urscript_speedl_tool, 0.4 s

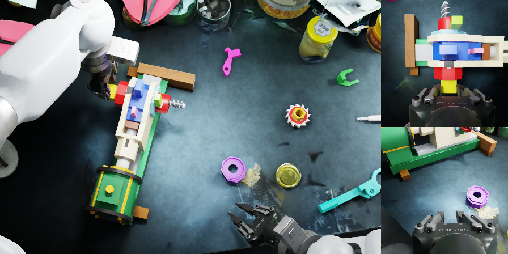R 99 1233 201, -53 70 47, 67 1 74, 25. L -182 1152 457, 2 100 -2, -23 -2 -97, 33. Camera 1278, 0 95 31, 100 0 0

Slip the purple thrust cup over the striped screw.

speedl(in_tool([0.071, 0.164, 0.046, -0.41, -0.67, 0.49]), a=5) # right
rq_move(84) # right
speedl(in_tool([0.001, 0.000, 0.000, 0.00, 0.00, 0.00]), a=5) # left
rq_move(255) # left
